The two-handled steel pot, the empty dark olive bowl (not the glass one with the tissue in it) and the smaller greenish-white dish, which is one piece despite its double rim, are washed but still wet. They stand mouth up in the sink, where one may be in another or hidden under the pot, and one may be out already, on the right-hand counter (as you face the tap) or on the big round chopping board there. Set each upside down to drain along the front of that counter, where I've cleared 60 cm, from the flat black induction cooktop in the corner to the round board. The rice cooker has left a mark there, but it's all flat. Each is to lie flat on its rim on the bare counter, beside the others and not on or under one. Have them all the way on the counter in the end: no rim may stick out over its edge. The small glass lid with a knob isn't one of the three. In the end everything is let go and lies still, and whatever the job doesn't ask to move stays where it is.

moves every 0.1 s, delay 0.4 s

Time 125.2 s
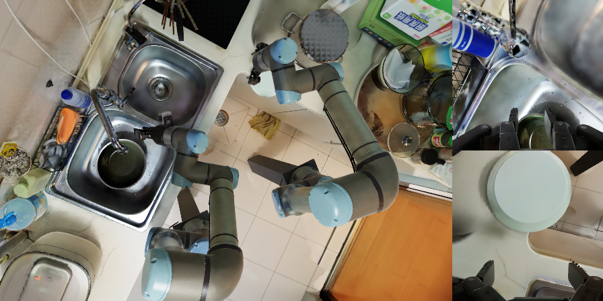C603 R587814298493600502477500403088 L480827236439579510579558519035

L505551474496490487500
L500548486498495494500
L496539495
L497531496
L498516497
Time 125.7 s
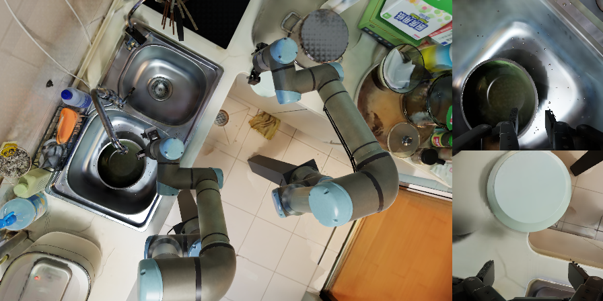C603 R587814298493600502477500403088 L486846215472595491589530536035

L499507498
hold
hold
hold
R499510500500500500472 L498508499
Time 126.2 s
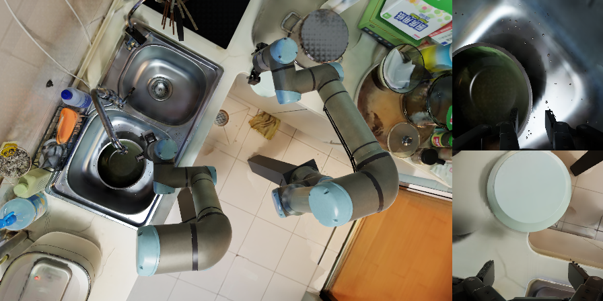C603 R587814298493600502477500403088 L485861213475596489588527538035

R499519500500500500472 L495516498
R499532500500500500474 L492527496
R499537499500500500492 L490531495
R500539499 L491532495
R501536499 L491529496
R503531499 L493525498
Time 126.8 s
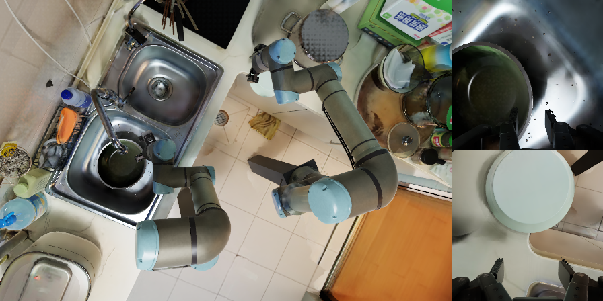C603 R587818299493600502477500403064 L484864212475596489588527538035

R505527498 L494522498
R510518497 L496516498
R513511496 L496513498
R514503496 L498507499500500500465
R512499496 L499503500500500500465
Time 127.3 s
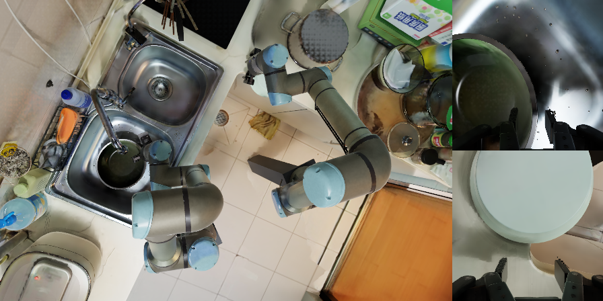C603 R588834298493600502477500403060 L480877210475596489588527538035

R512496496 L500500501500500500466
R513497495 L500500500500500500480
R515497495 L500500501500500500488
R516497494 L500500500500500500488
R519497494 L500500500500500500488
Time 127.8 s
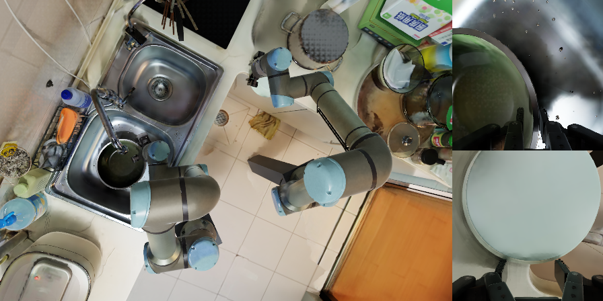C603 R593838297493600501477500403060 L479881210475596489588527538016

R520497493
R523498493 L500496500
R524498492 L500492500
R528498491 L500485500
R529498491 L500482500
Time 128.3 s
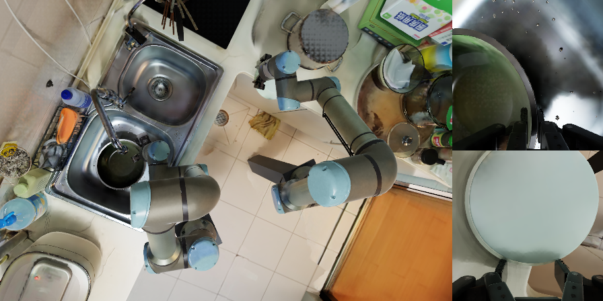C603 R600837294493600501477500403060 L479881210475596489588527538012

R532498491 L500480501
R533498491 L500482501
R535498491 L500489501
R535498491 L500496500
R536499491
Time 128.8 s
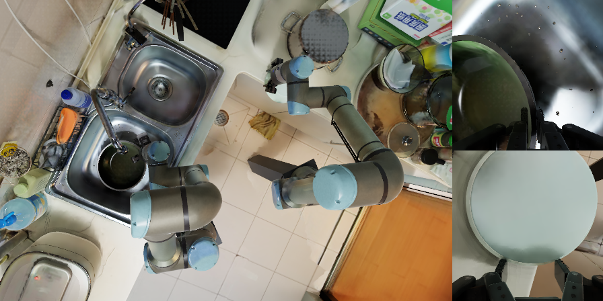C603 R612836290493600501477500403060 L479876210475596489588527538011

R536499491
R536499492
R536498493
R536499493
R536499493
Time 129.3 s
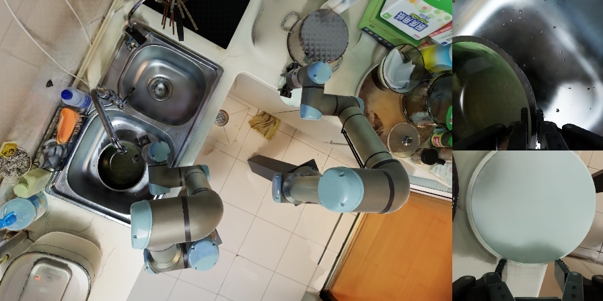C603 R628836286493600501477500403060 L479873210475596489588527538011

R536499493
R536499493
R535499494
R533499494
R530499495
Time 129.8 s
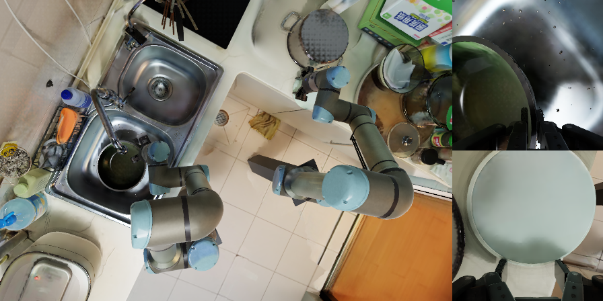C603 R645836283493600502477500403060 L479873210475596489588527538011

R527500495
R523500497
R520500497
R515499498
R513499499
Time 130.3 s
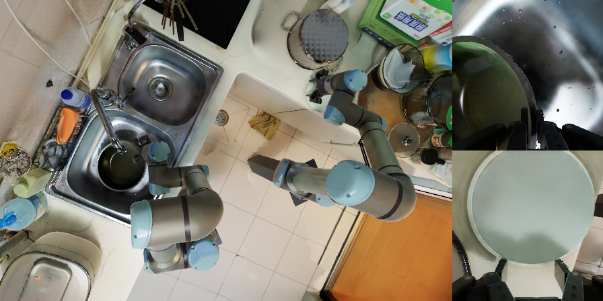C603 R660835281493600502477500403060 L479873210475596489588527538011

R507499500
R504499500
hold
hold
R495492501500500499528 L500489500
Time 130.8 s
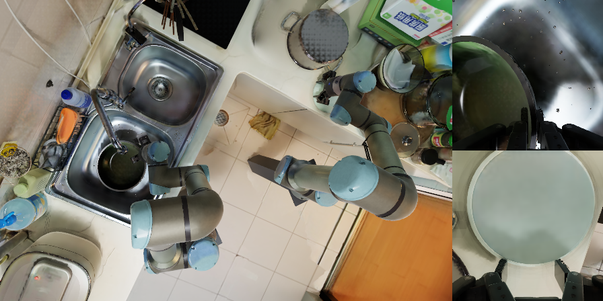C603 R668835280493600502477500403060 L479873210475596489588527538011

R490485503500500499528 L500479500
R482473505500500500526 L502463502501501501490
R478468505500500500512 L504455502501503502490
R470458507500497500500 L512442507503509506490
R465454508500495499500 L518436511504514509490
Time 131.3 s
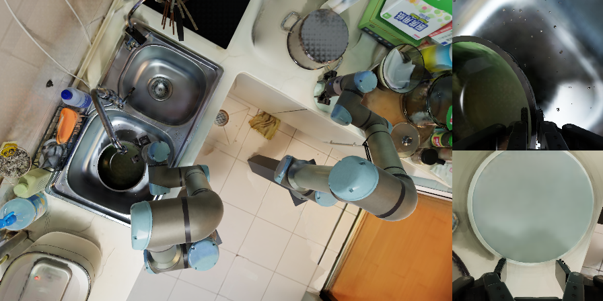C603 R667834280493600502477500403068 L479871210475596489588527538011

R460447511500491499500 L528434519507521513490
R458444511500490499500 L532437522508524515490
R456442512500487499500 L538447527508528517490
R455442511500487499500 L540455530507528517490
R454443511500485499500 L544467534506528517490
